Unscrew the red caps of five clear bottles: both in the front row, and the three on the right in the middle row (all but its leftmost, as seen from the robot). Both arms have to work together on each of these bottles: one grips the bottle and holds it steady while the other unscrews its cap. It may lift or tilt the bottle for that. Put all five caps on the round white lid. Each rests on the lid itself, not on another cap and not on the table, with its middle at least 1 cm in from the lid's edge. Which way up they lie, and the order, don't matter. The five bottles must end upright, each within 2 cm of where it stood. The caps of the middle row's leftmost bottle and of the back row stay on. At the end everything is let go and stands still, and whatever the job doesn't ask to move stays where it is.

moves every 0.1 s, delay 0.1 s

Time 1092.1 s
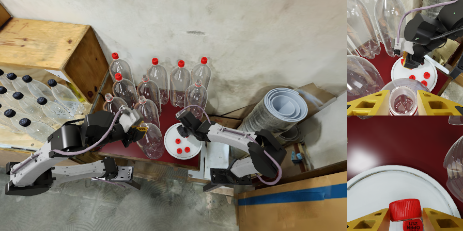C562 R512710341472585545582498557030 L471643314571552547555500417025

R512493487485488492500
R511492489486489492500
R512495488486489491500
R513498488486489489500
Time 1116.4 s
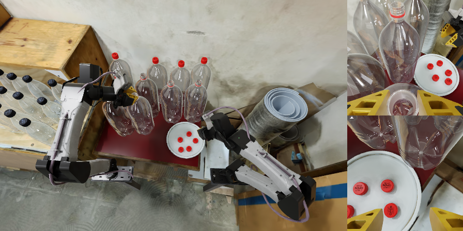C562 R536693334466576556586500552043 L459644350581550529535498406025

L501496499
L501494498
L502492497
L502491497
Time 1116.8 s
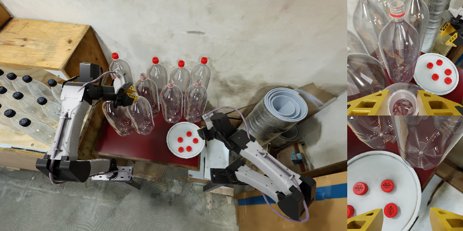C562 R536693334466576556586500552043 L459644350581551529535498406025

L503489497
L503488496
L503487496
L503486496502499497500
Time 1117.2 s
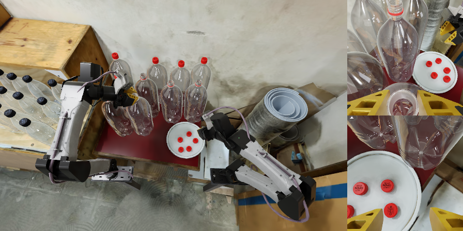C562 R536693334466576556586500552043 L459644349580553528535497406025

L503486497502500497500
L503486497502500497500
L503485497503500497500
L503485497503500496500
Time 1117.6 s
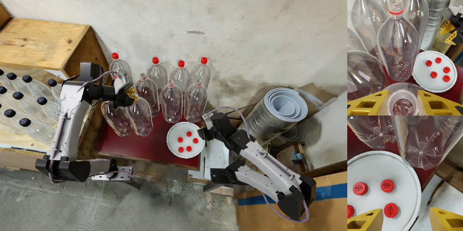C562 R536693334466576556586500552043 L459643349579554529536497407025

L504486497503501496500
L503486497503501496500
L503486497503501497500
L503488496503501497500
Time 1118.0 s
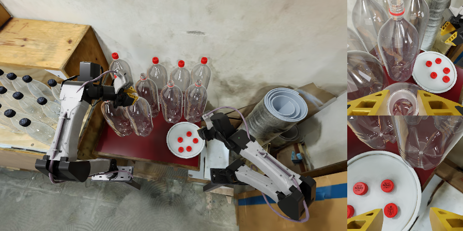C562 R536693334466576556586500552043 L459643349579553529537496407025

L503491496503502497500
L503494497502501498500
L502496497
L501499498
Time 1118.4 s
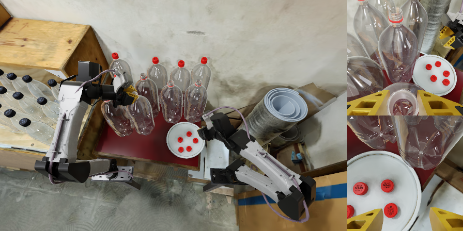C562 R536693334466576556586500552043 L460640349581551530536498407025

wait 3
L500502500
L500502500
L499502500
L499502500
L499502500
L499502500
L500502500
L501502500
L502502499
L504502499
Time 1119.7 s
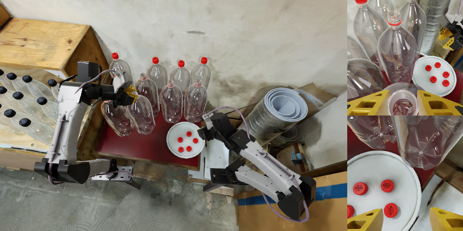C562 R536693334466576556586500552043 L460639348581550530535498406025

L506503498
L507504498
L507505497497498501500
L507505497497498501500
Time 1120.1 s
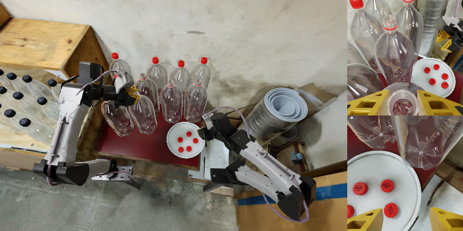C562 R536693334466576556586500552043 L463638347582549529534499406025

L507506498497498501500
L507506499498498502500
L507507499498497502500
L505507500498497502500
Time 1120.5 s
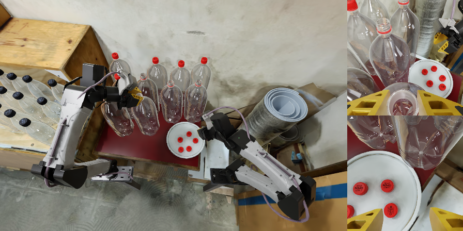C562 R536693334466576556586500552043 L466638345582549529533499406025

L503508500497497502500
L501509501498497501500
L500510502498498501500
L499511502498498502500
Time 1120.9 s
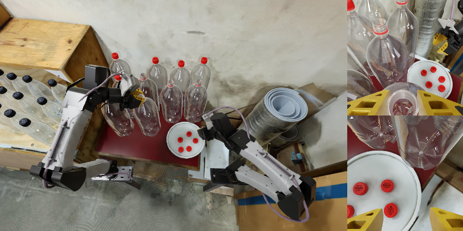C562 R536693334466576556586500552043 L467639344582549529534499406025

L499511502
L499511502
L499510502
L499510502
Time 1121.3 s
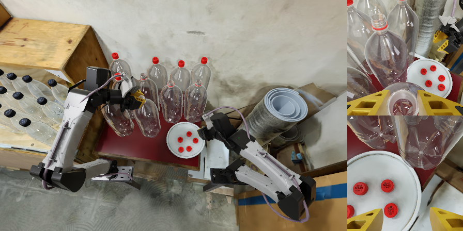C562 R536693334466576556586500552043 L467641344582550529534498406025

L499510502
L499509502
L499508502
L499506502
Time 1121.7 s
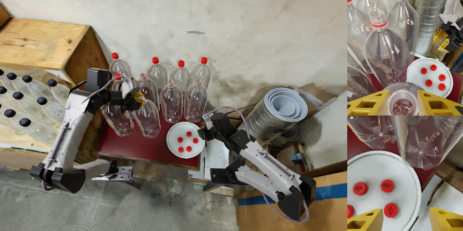C562 R536693334466576556586500552043 L467643344582550529534498406025

L499506502
L499505502
L499505503
L499504502
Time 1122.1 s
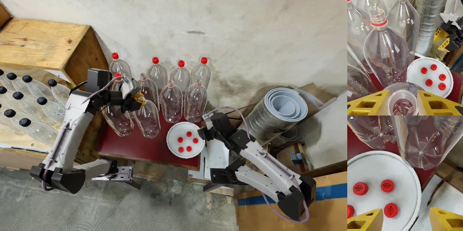C562 R536693334466576556586500552043 L467644344582550529534498406025

L499504502
L499504502
L499504502
L500503502
L500503502
L499503502
L499503501
L499503501
L499503501
L499503501
L499503501
L500503501
L500502501
L500502501
L500502501
L500502501
L500502501
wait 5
L500502500500500500506
hold
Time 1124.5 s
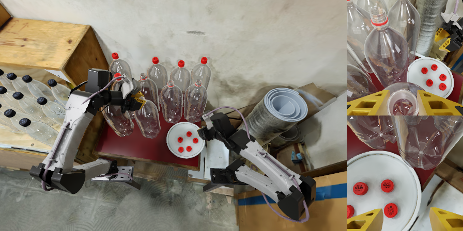C562 R536693334466576556586500552043 L467644345582550529535498406025

L500502500500500500514
L499502500499500500507
L500496501501500499520
L502483498505501497515
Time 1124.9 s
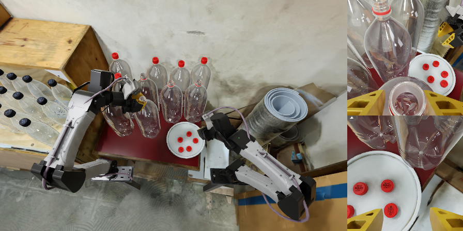C562 R536693334466576556586500552043 L467648346580553529536496407038

L502480495505502497509
L502479494503502497500
L502476494503502497500
L502471496505502496500
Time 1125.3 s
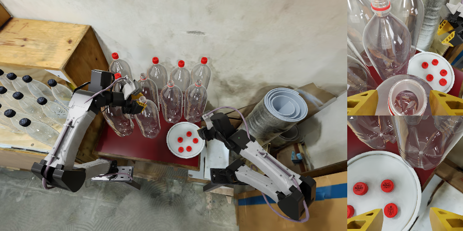C562 R536693334466576556586500552043 L467648346579555528537495407050

L502465498506502496500
L503462497506502496500
L503458497507502496500
L503456496506502496500
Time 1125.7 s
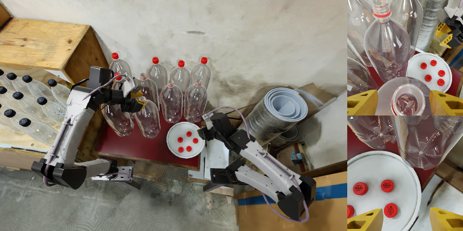C562 R536693334466576556586500552043 L467644346579555528537494407050

L502454497506501496500
L502454497506501496500
L496458496506498496500
L491460496506495495500
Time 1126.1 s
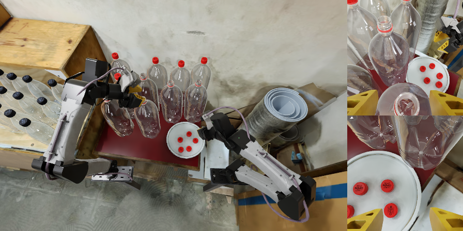C562 R536693334466576556586500552043 L467636346579555528537495407050

L478464494506489495500
L468467491506483494500
L462468486506479494500
L460469481507478494500
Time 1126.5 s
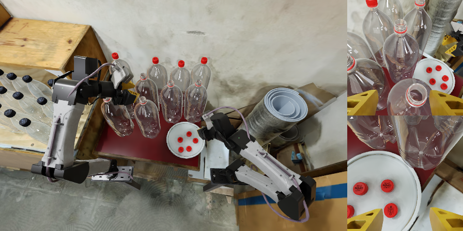C562 R536693334466576556586500552043 L459631347575553539548496413050

L460476481505478494500
L460482485503478495500
L462484487503479495500
L464484487504480495500
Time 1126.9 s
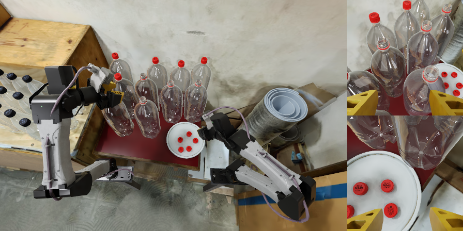C562 R536693334466576556586500552043 L444626344563549560570499428050

L475484487504485496500
L487485487504491496500
L497486489504497496500
L503486490504500496500
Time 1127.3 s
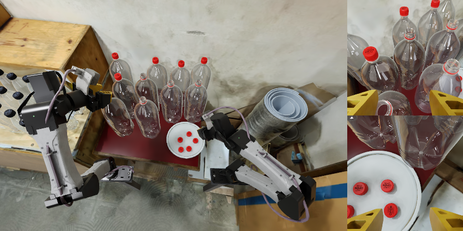C562 R536693334466576556586500552043 L433625342550549571582499443050

L506485490505501496500
L507485490505502497500
L507486490505502497500
L507486491505502497500
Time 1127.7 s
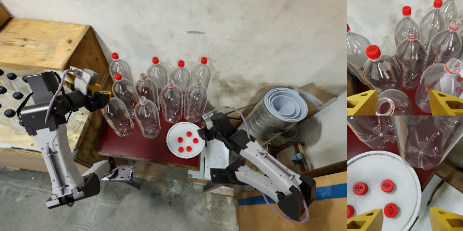C562 R536693334466576556586500552043 L433625342550549572583499444050

L506487492504502497500
L505490495503501498500
L502492498
L501495499
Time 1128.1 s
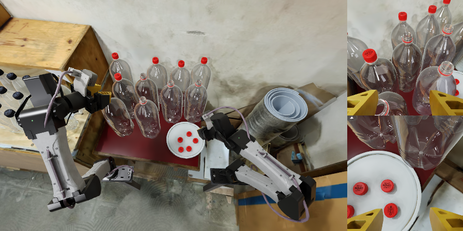C562 R536693334466576556586500552043 L434622340552545572582498442050

L501496500
hold
hold
hold
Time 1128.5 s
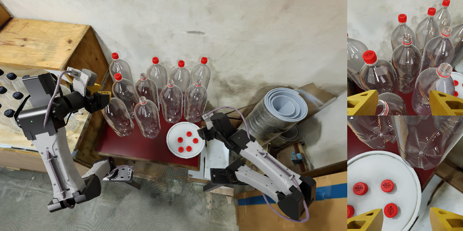C562 R536693334466576556586500552043 L434621340552545573582498443050

hold
hold
hold
hold
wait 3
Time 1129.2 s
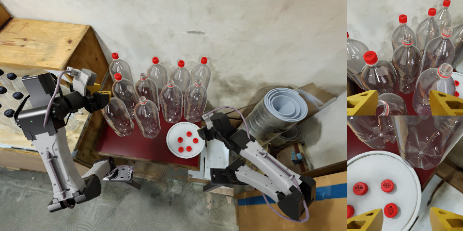C562 R536693334466576556586500552043 L434621340552544573582498443050

hold
hold
hold
hold
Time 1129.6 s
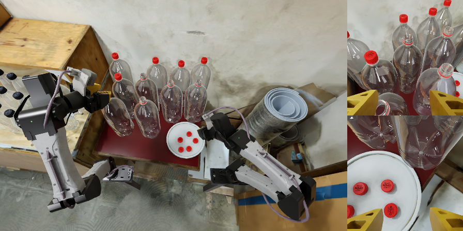C562 R536693334466576556586500552043 L434621340552545573582498443050

hold
hold
hold
hold
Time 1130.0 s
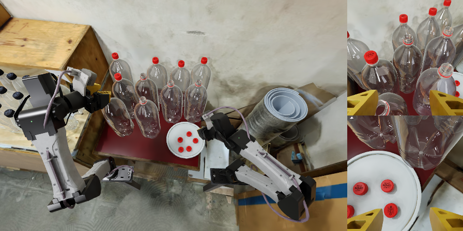C562 R536693334466576556586500552043 L434621340552545573582498443050

done
